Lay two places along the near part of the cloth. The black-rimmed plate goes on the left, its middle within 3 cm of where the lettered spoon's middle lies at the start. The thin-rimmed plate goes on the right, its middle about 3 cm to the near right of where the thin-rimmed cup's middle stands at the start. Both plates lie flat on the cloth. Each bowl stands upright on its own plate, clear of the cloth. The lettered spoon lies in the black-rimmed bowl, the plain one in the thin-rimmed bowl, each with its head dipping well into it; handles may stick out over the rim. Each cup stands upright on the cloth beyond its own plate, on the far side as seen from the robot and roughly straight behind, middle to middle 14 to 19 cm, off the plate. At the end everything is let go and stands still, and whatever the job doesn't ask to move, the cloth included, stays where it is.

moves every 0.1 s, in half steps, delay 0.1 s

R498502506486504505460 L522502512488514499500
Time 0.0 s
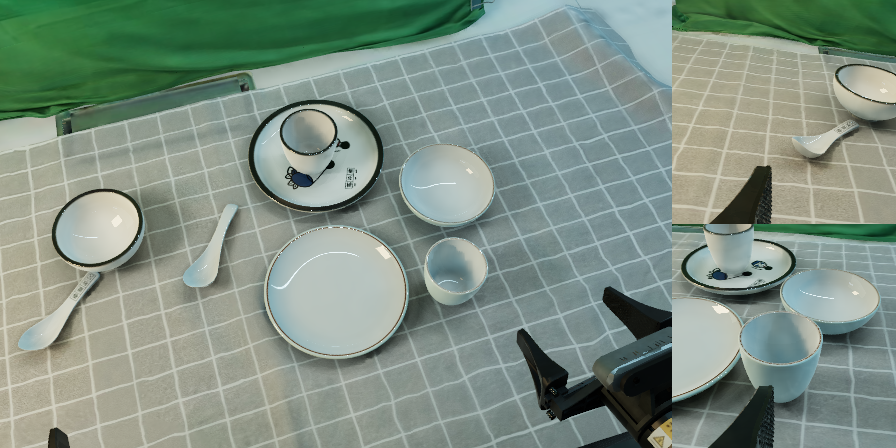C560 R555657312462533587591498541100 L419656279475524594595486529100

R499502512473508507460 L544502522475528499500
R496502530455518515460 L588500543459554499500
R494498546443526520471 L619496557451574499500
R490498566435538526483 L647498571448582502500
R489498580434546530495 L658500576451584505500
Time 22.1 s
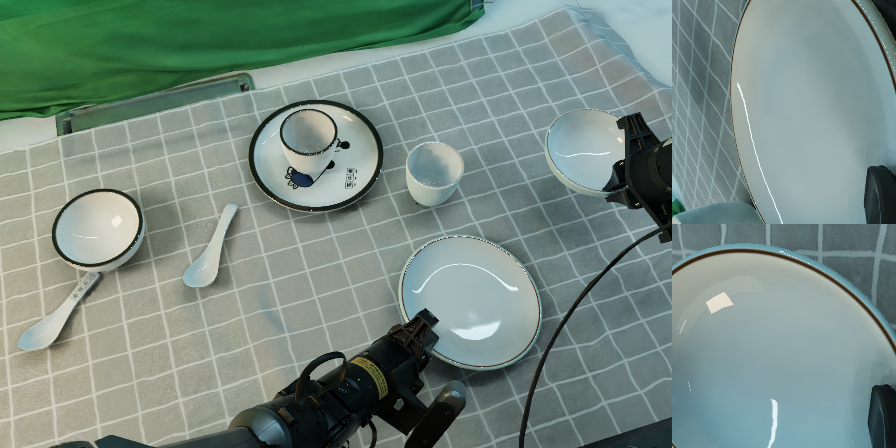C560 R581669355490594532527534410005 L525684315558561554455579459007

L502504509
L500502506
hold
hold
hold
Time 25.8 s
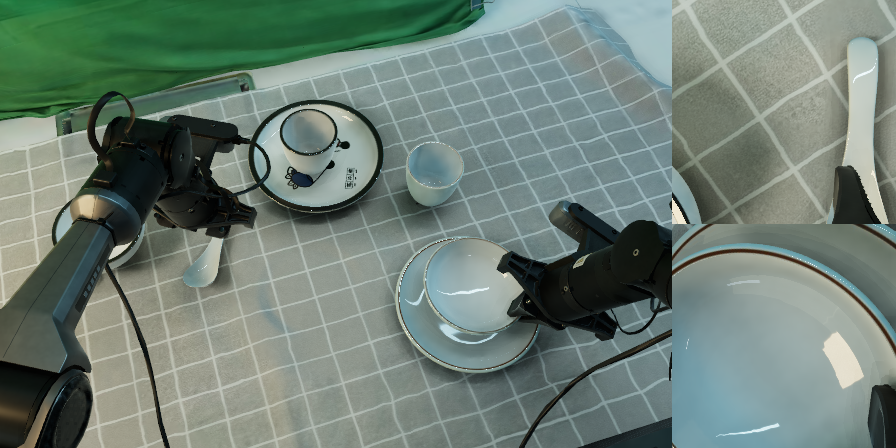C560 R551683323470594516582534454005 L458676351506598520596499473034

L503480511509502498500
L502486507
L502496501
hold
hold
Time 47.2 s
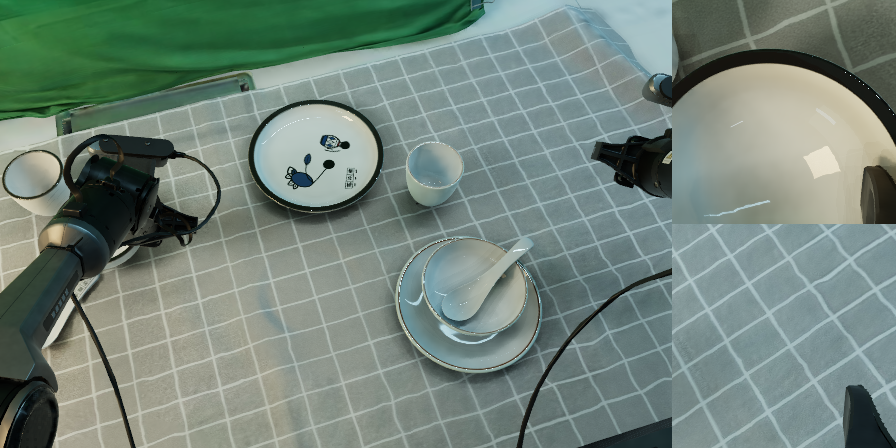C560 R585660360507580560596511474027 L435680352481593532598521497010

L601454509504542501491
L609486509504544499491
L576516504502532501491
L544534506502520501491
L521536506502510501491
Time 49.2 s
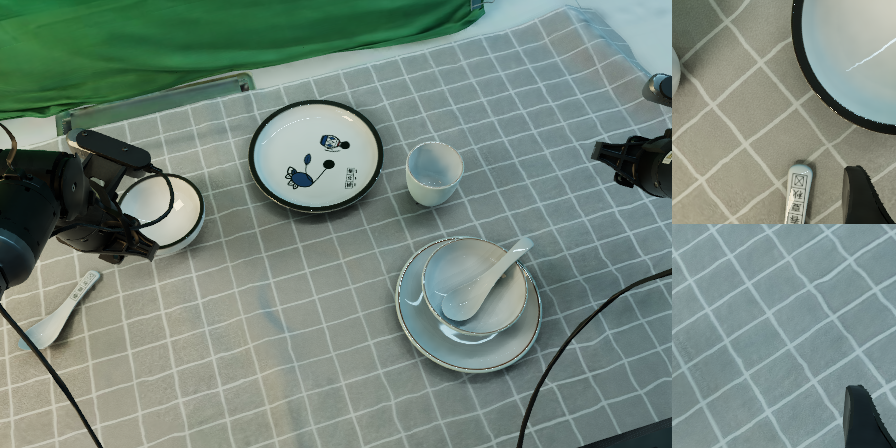C560 R585660360507580560596511474027 L428670340497597523591513461026

L425534448482520481508
L471528471490514485500
L499522481491510489500
L508514486491504494500
L509510488493502494500
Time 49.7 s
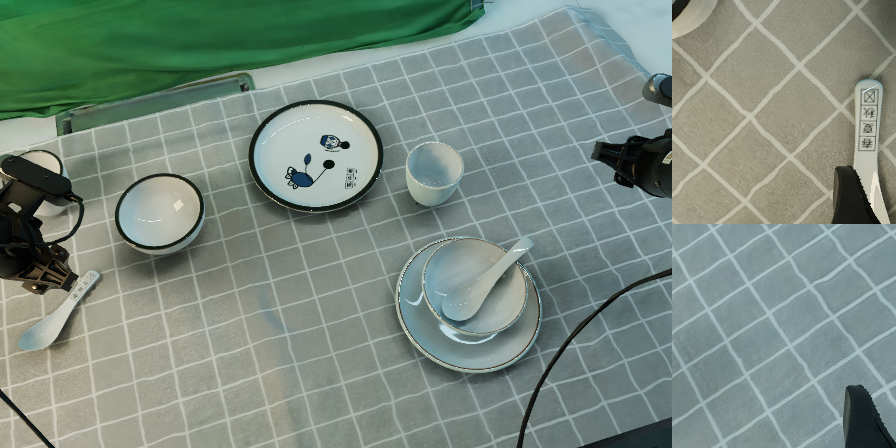C560 R585660360507580560596511474027 L413673334506598517588503452034

L509510490493502494500
L509510490493502494500
L509508490495502496500
L505504495
L503502497
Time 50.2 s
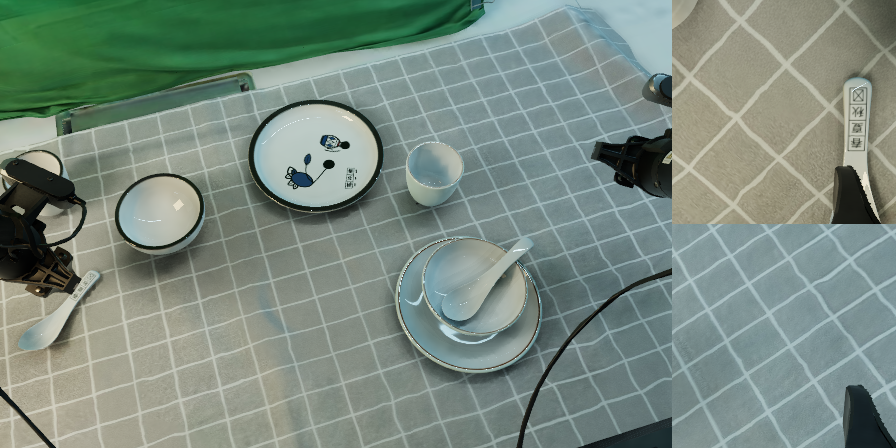C560 R585660360507580560596511474027 L415673333508599515587500451034

hold
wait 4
L499528502500498500500
L500558506502496501500
L501574511
L501576519
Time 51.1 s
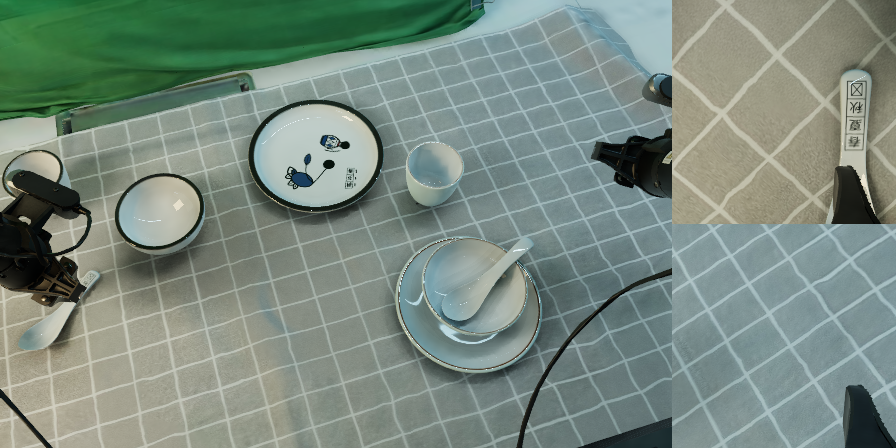C560 R585660360507580560596511474027 L415679331508599513588499452034

L503558519
L505542520
L504528516
L502522515
L501512511
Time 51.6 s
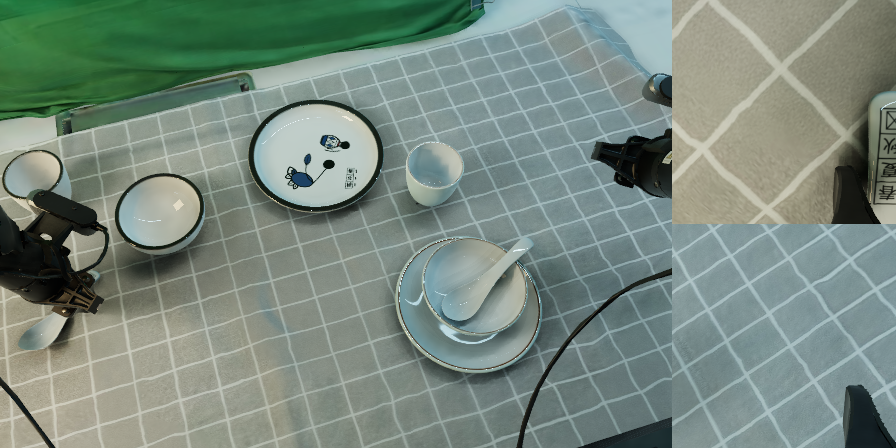C560 R585660360507580560596511474027 L415690333508599513588499453034

L501506511
L501506511
L501506511
L501506511
L501506511
L501506511502500501466
L501506511502500501466
L502506507502500501481
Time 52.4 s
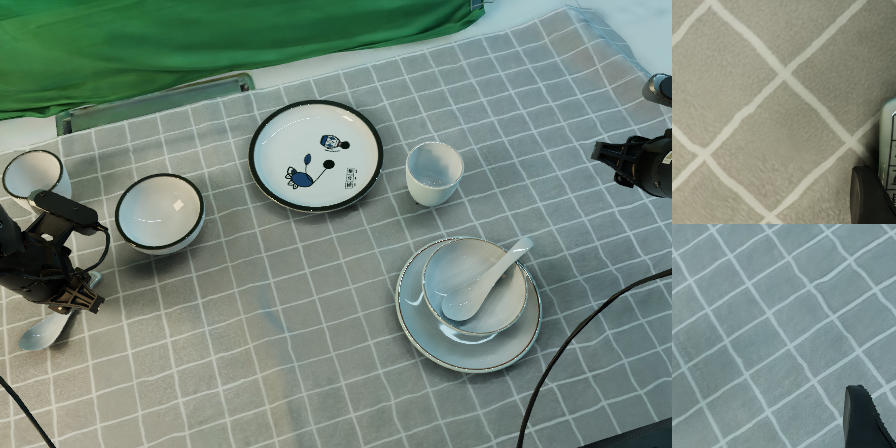C560 R585660360507580560596511474027 L415690333508599514588499453019

L503506505502500501484
L501506504502500501484
L501504502500500500484
L500504500
L500504500
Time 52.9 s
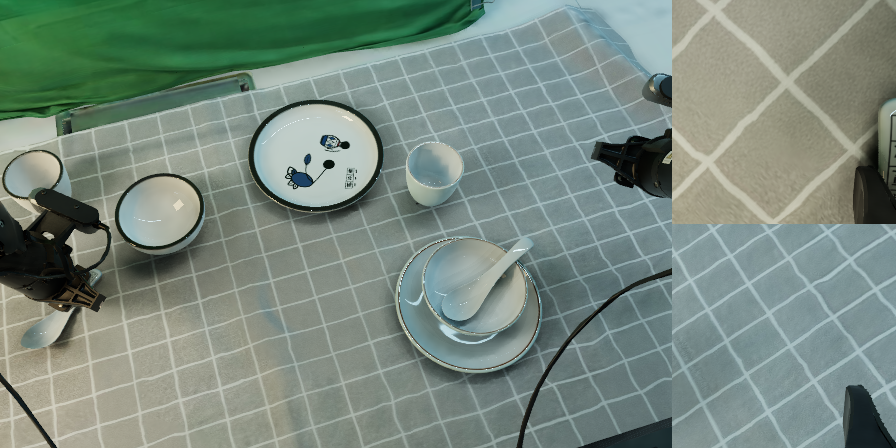C560 R585660360507580560596511474027 L415690334508599515588500453017

L500504500
L500504500
L500504500
L500504500
L500504500
L500504500
L500504500
L500504500
L500484500
L502462501
L521424516506508491490
L539388531515514483490
L567370558528524472490
L589366576539528465490
L607378587548532459490
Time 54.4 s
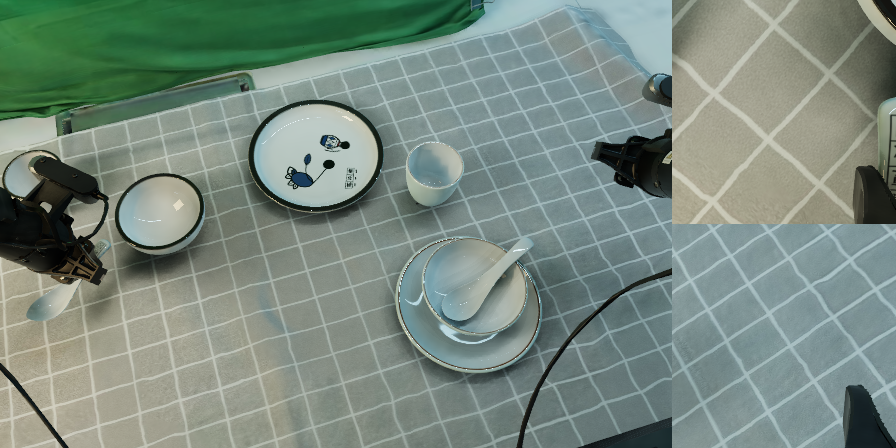C560 R585660360507580560596511474027 L424676343522595524583494445017

L616390592553534456490
L619418597557536458490
L622440601561536459490
L595488584550526468490
L568522564539518478490
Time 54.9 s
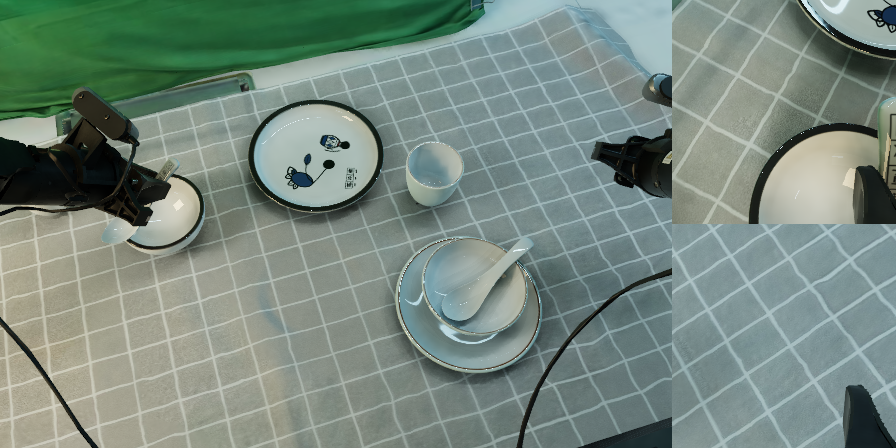C560 R585660360507580560596511474027 L448666362556570545566495425017

L534536536524510488490
L512538516514506495490
L503524505509502498490
L499510502507502498490
L499496502
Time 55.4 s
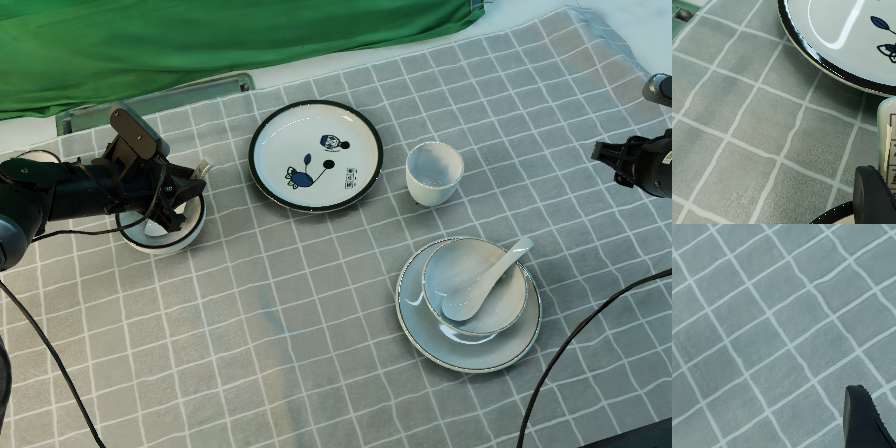C560 R585660360507580560596511474027 L452677367560563549564498423017

L500488500
L498488499
L499488498
L499488498
L499488498
L499488498
L499490498
L501490498
L502490499
L502492499
L502492499
L502492499
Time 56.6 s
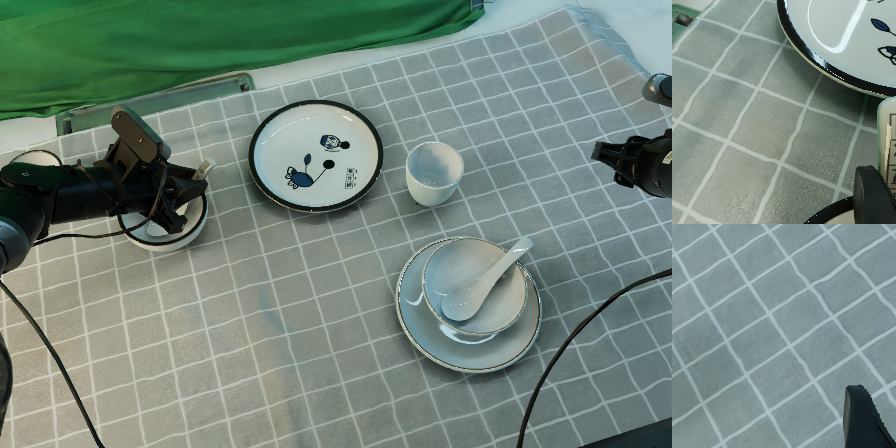C560 R585660360507580560596511474027 L453676367561562549563499423017

L502492501
L500496500
hold
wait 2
L493486496499500502514
L486474490499500502512
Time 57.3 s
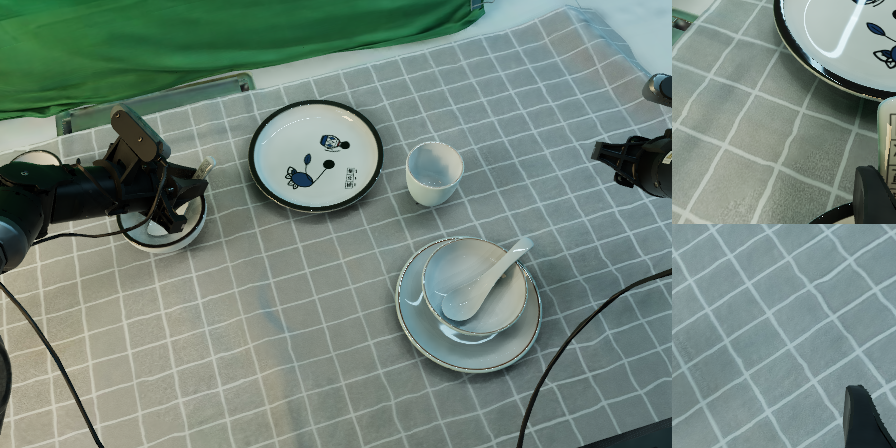C560 R585660360507580560596511474027 L453675367561562549563499422018

L488466482491500516509
L493464479484498529500
L520476472485500554500
L551484466491502572500
L578496463503508582500
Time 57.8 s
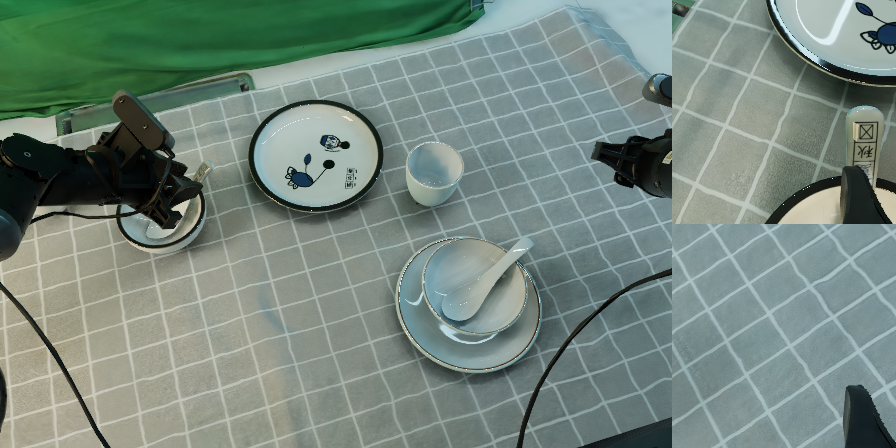C560 R585660360507580560596511474027 L453669362549576543561505421028

L587502470517512583500
L592508475529518576500
L596514476536524572500
L596518483545532564500
L599516487549538557500
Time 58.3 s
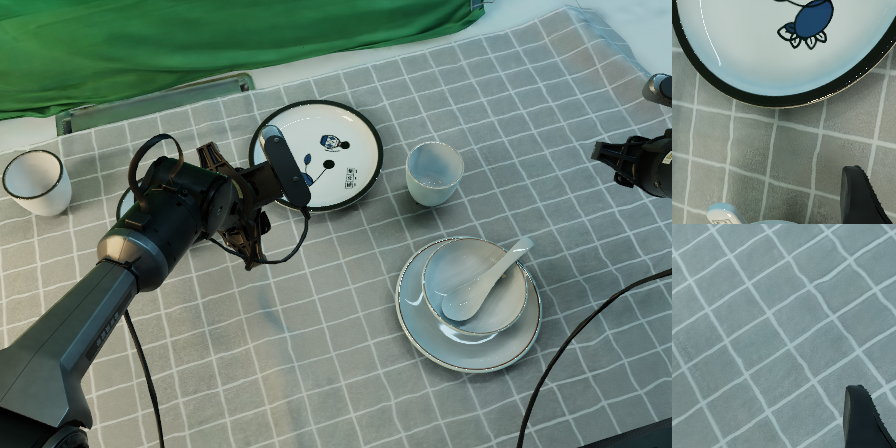C560 R585660360507580560596511474027 L473672352508588548535542416028

L590516497551540543500
L581518506547540532500
L558524516535532518500
L536528518525522509500
L521522516512514501500
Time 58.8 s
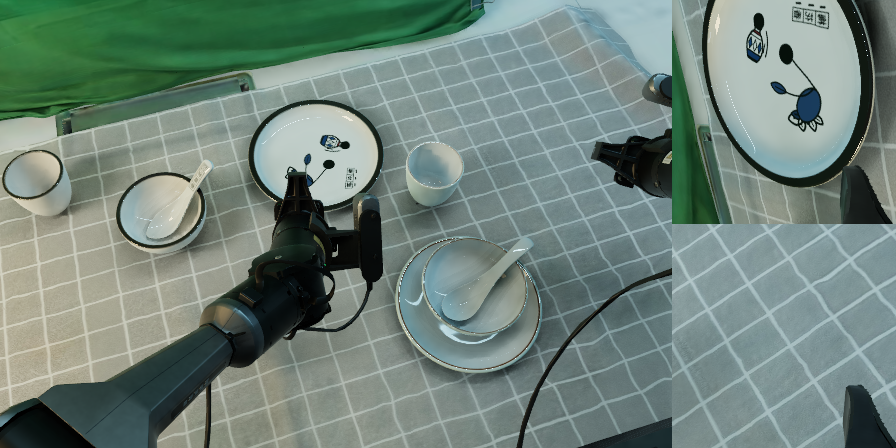C560 R585660360507580560596511474027 L487674351500570571500571430028

L514516508506508500500
L512514503501506498500
L510514501
L508516500
L508516500
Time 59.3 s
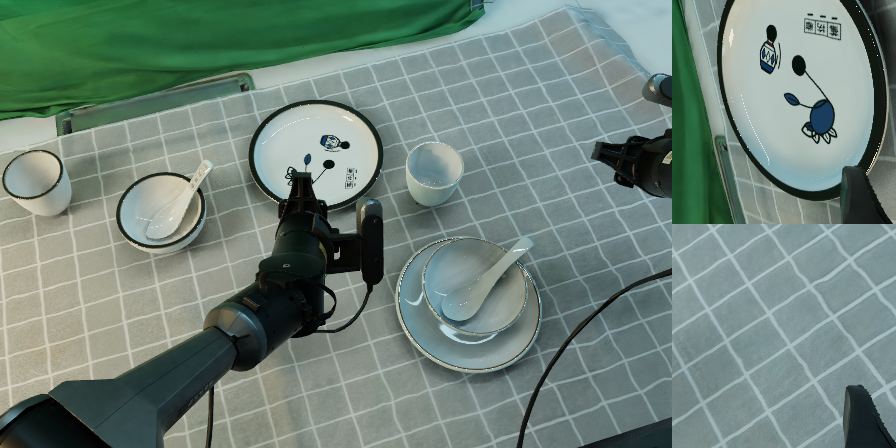C560 R585660360507580560596511474027 L489675353502567574497574433028

L506514500
L504508499
L502504499
hold
hold
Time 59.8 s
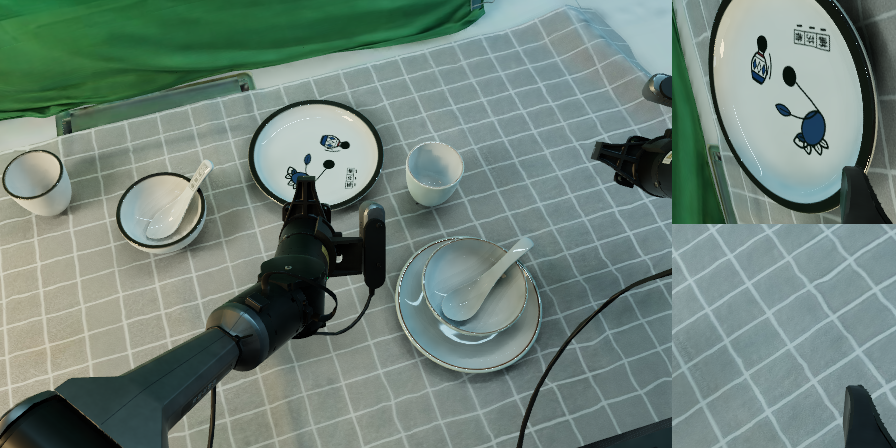C560 R585660360507580560596511474027 L490676352504567574497574433028

L499522520
L496542538
L498550551
L499546558504500501500
L503528551
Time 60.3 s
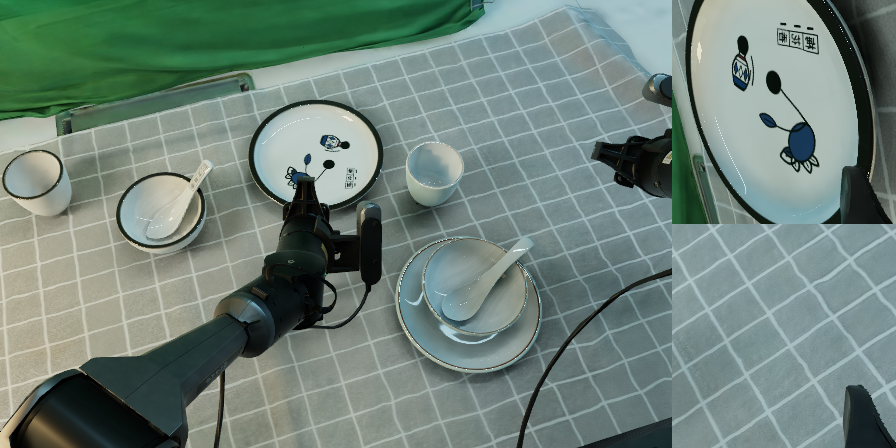C560 R585660360507580560596511474027 L489685358503568573496573432028

L505512543
L505500535
L503500528
L502500517
L500500508
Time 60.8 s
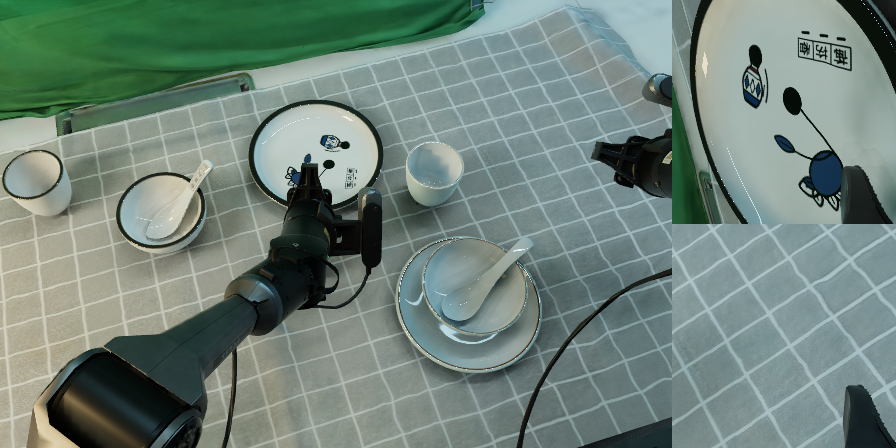C560 R585660360507580560596511474027 L490687365503566575495575434028

L499500504
hold
hold
hold
L499506498499498498482
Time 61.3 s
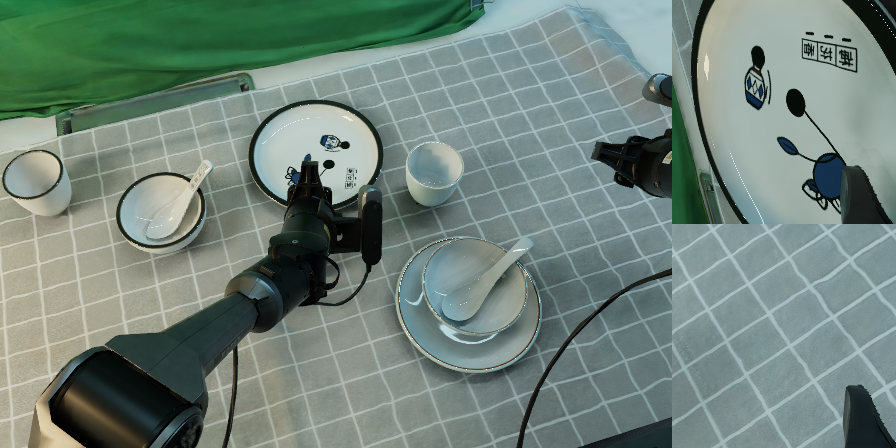C560 R585660360507580560596511474027 L490687365503567574495575434028

L498510493500500500482
L498500491502500499482
L500488494506500500490
L500488494506500500491
L498488493504500501491
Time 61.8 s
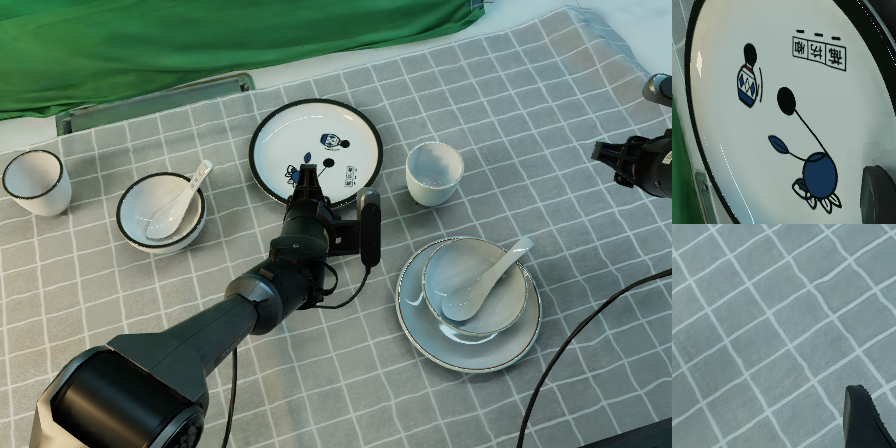C560 R585660360507580560596511474027 L490688365504566575496575434011

L497490495
L499490496
L499490496
L499490496
L499490496
L501492498
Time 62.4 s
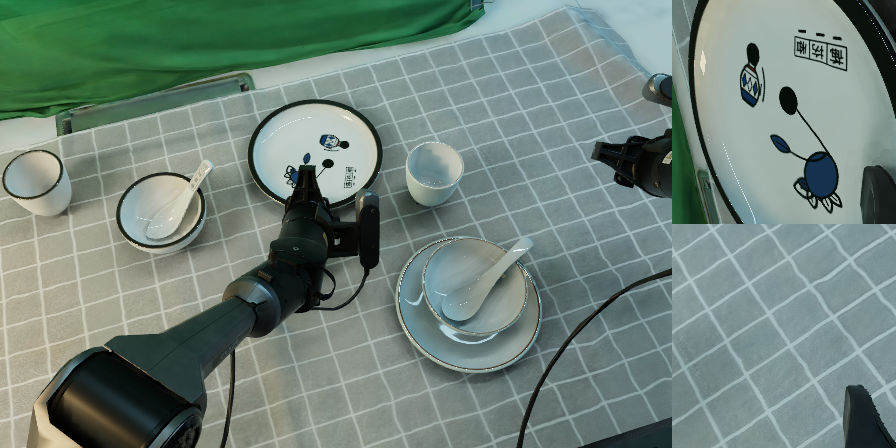C560 R585660360507580560596511474027 L489688365504565575496576435010

L500494500
L500494500
L500494500
L500496500
L501496502
L501496502
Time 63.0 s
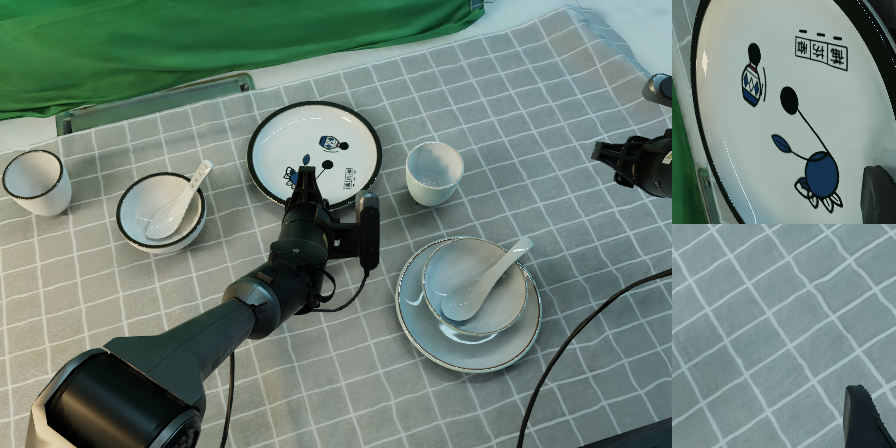C560 R585660360507580560596511474027 L489688364504565576496576435010

L499496502
L499496502
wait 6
L499482502504500499491
L500468500509500498491
L500440500513498497491
L499420498516498496492
L481392485513492497492
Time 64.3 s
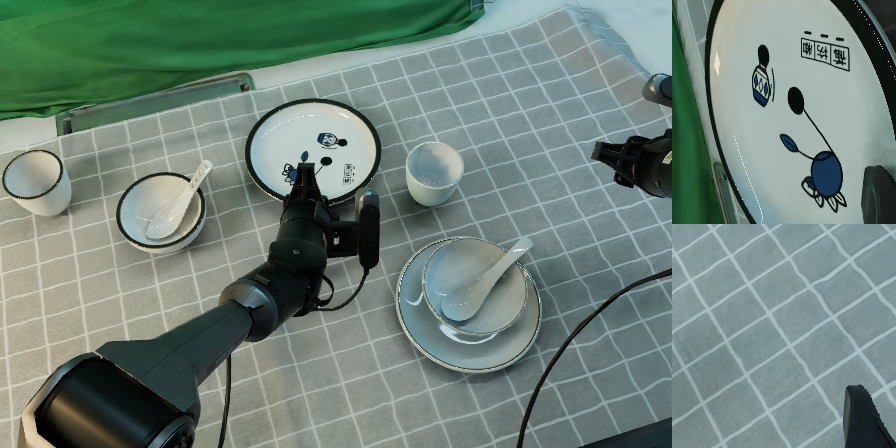C560 R585660360507580560596511474027 L489682364504562578496578438010

L462374471509486496492
L429394448504474499492
L405424429500464500492
L390462416498456499492
L385482411497452497492
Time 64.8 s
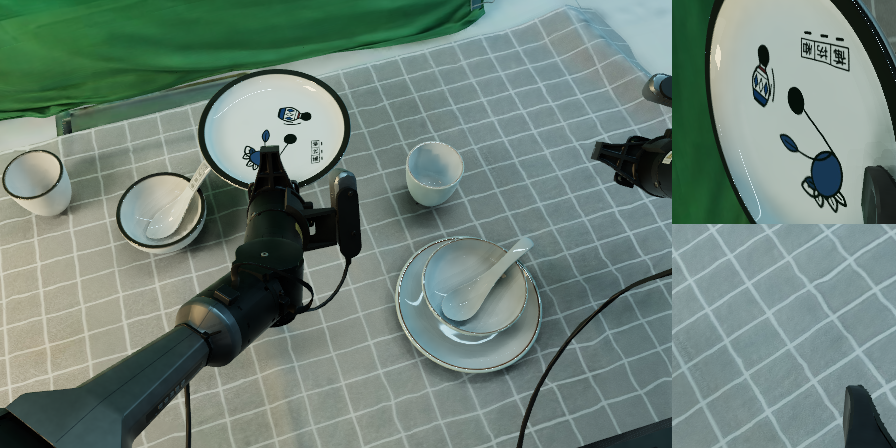C560 R585660360507580560596511474027 L478663355492559581504581441010

L383494410499450496492
L383500410501448496492
L385508411503446497492
L385514411503446497492
L386522409502444499492
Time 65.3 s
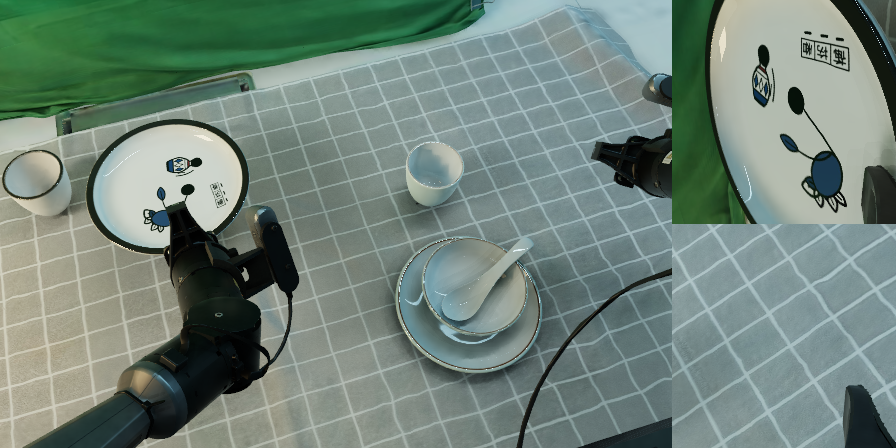C560 R585660360507580560596511474027 L454662336465560572524580445010

L384530408502442499492
L388542416502440499492
L395552422504440499492
L420562443504454501492
L445572460501466502492
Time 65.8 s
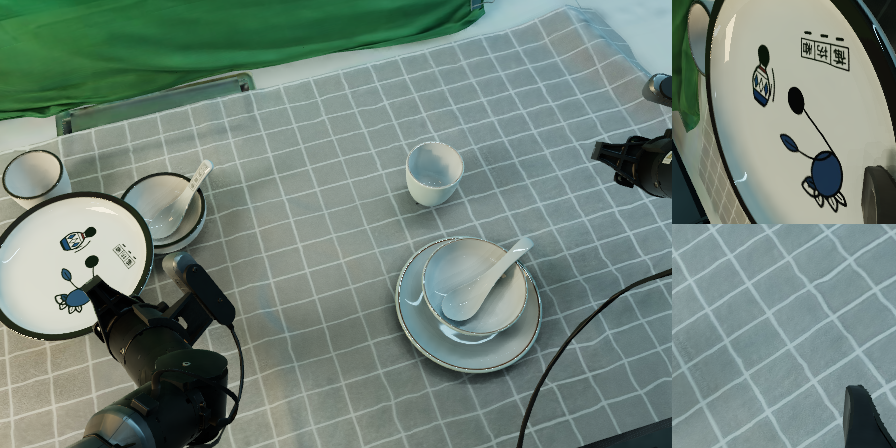C560 R585660360507580560596511474027 L433669319442560555543580459010

L468572479498482501492
L483566493496492501492
L492554500497496497492
L494548500495498496492
L492540498493500496492
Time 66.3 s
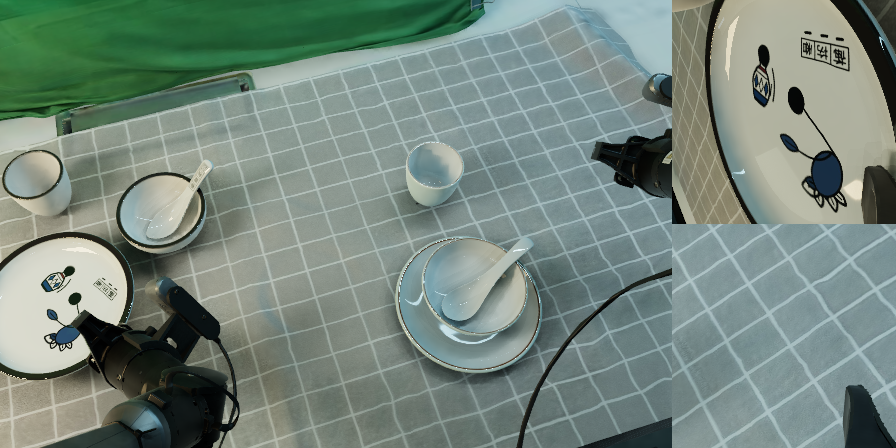C560 R585660360507580560596511474027 L429681315438562548550578463010

L490536497492500498492
L490526497
L490518497
L491512495
L491512495
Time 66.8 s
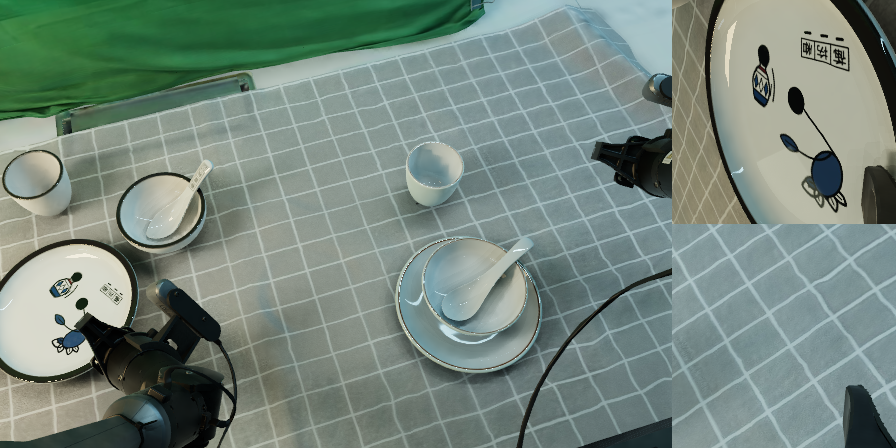C560 R585660360507580560596511474027 L429685315440565547552576461010

L493512494
L493510494
L495508495
L495506495
L497506495
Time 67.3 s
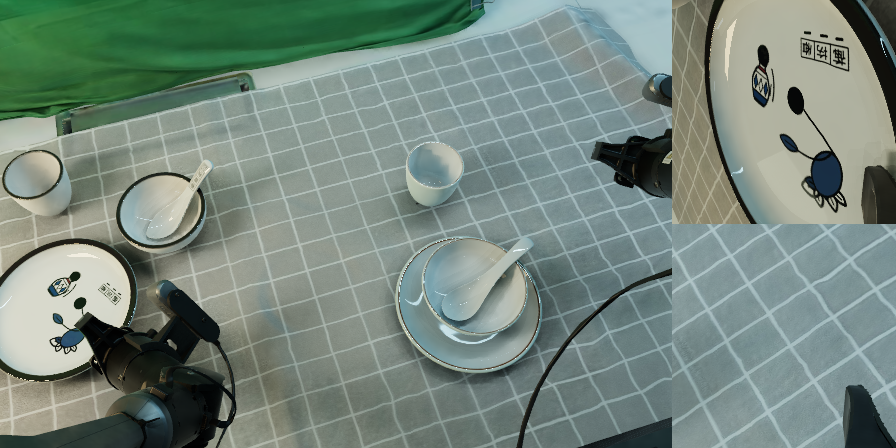C560 R585660360507580560596511474027 L428686316439564547550577461010

L499506496
L501504496
L501504496
L501504496
L501504496
L501504498
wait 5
L501506498499500498492
L499512498497500495492
L501512498495500495514
L501512498495500495500
L504508501
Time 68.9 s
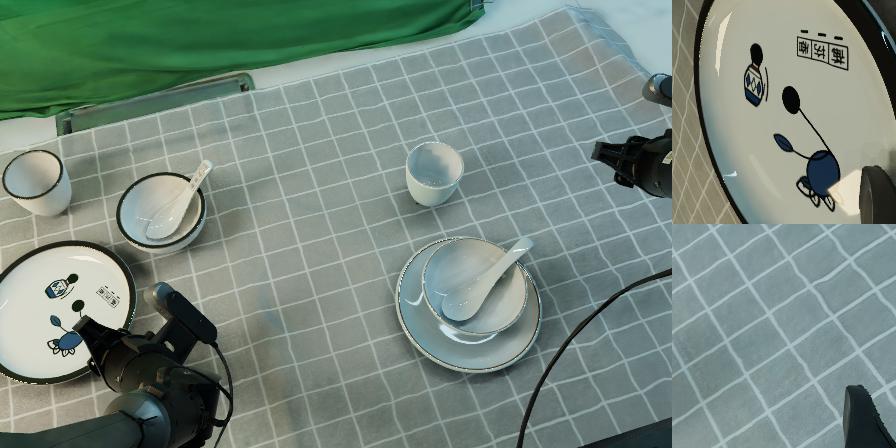C560 R585660360507580560596511474027 L427688315440566545553575460021

L503500505500502500496
L503500505498502499495
L503500505
L503498505
L502498507
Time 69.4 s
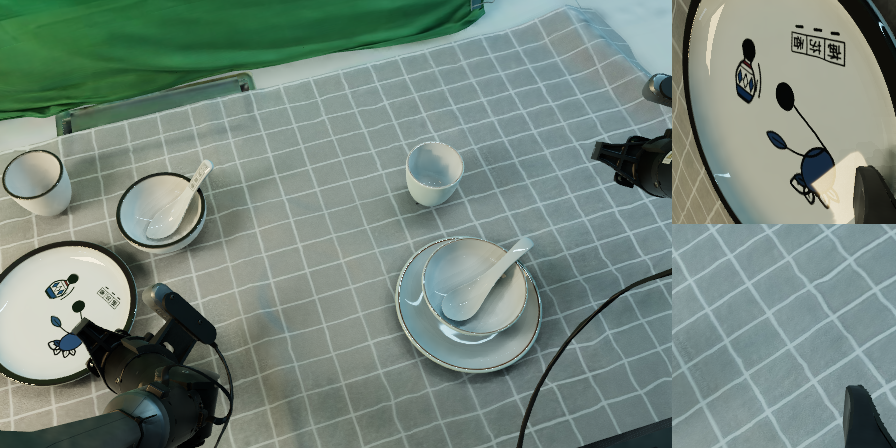C560 R585660360507580560596511474027 L427688314440567544553575460017

L503498505
L513492497500502500507
L524488488500502500507
L540466482495500496500
L556446478488498492500
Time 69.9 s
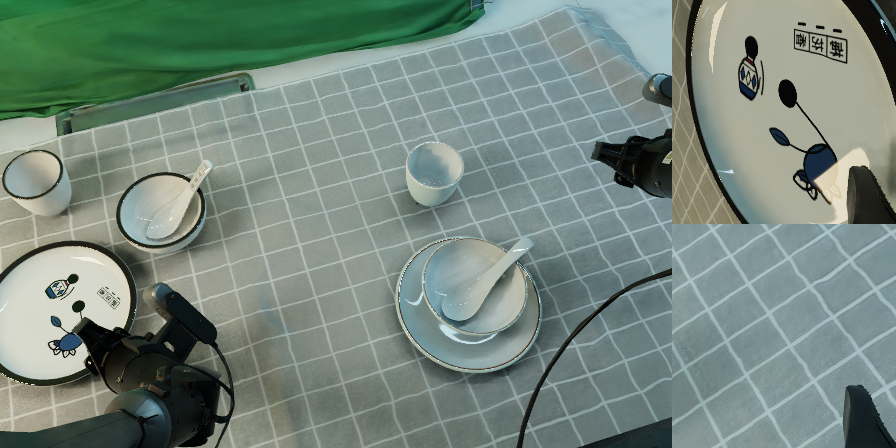C560 R585660360507580560596511474027 L428687314439567543553574460023

L565416522481498478500
L563392565477498469500
L561386602477508456500
L557390617477518448500
L553410618480534445500
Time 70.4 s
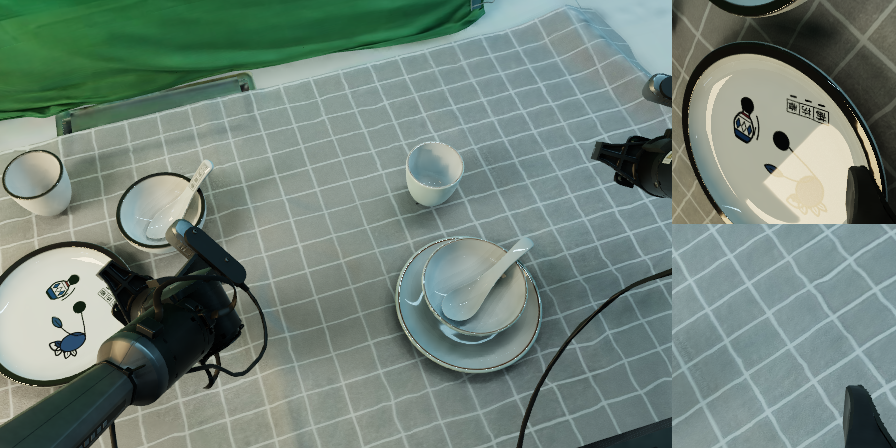C560 R585660360507580560596511474027 L441673324456584531568554450023

L552430614482546443500
L538466581488546453513
L527492553489542464513
L517500521493528479507
L512494509498516491500
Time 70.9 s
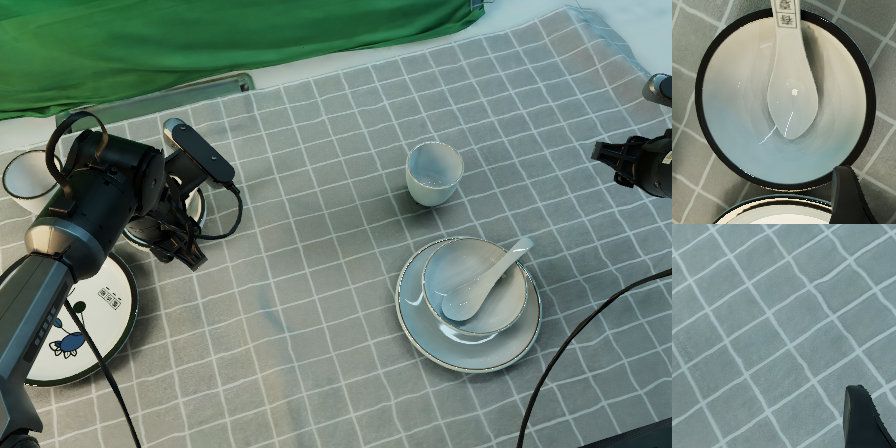C560 R585660360507580560596511474027 L448667343495596526567523429036

L508484502503506497500
L506480502
L506480502
L508480502
L506480502
L503482503
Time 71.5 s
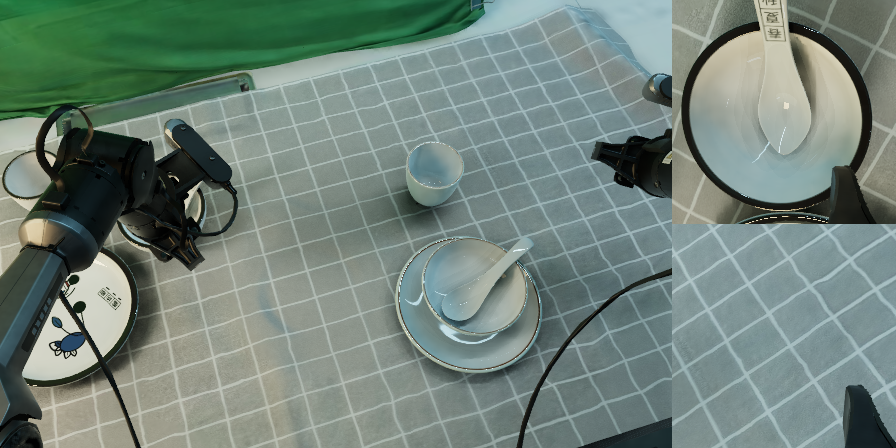C560 R585660360507580560596511474027 L449668344499597525565520427036

L504486501
L502490501
L501496498
hold
hold
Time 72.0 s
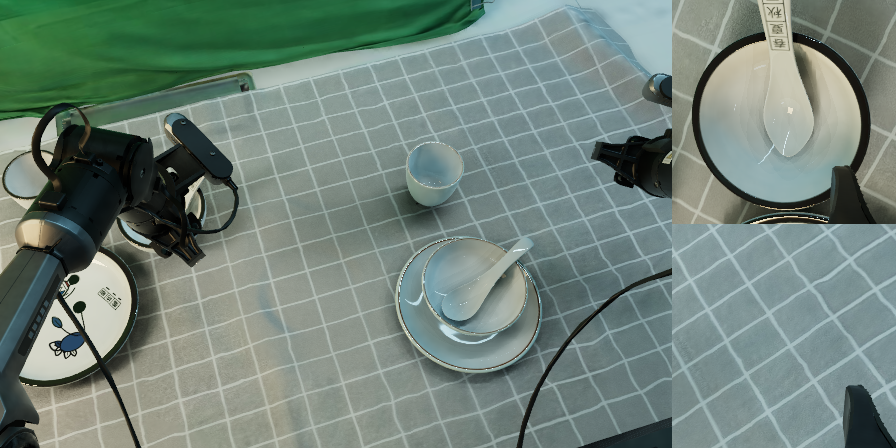C560 R585660360507580560596511474027 L449665344499596527565521427036

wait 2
L500534508
L499568518499502502500
L500586523
L498596522
L497578518
